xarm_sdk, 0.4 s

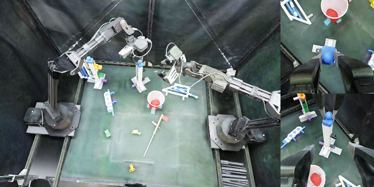R 230 -53 305, 41 74 -53, 88 -48 0, 60. L 287 47 260, -31 -41 -86, -77 64 -3, 21. Camera -229 14 984, 42 2 -91, 8 -100 1
right.set_servo_cartesian([230.4, -53.0, 305.0, 179.6, -57.7, 61.7])
right.set_gripper_position(842)
left.set_servo_cartesian([286.7, 46.7, 259.5, -178.1, -30.8, -131.0])
left.set_gripper_position(292)

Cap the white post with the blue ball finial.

right.set_servo_cartesian([230.4, -53.0, 304.9, 179.7, -57.7, 61.6])
right.set_gripper_position(850)
left.set_servo_cartesian([287.0, 46.6, 257.2, -178.3, -30.3, -127.5])
left.set_gripper_position(0)
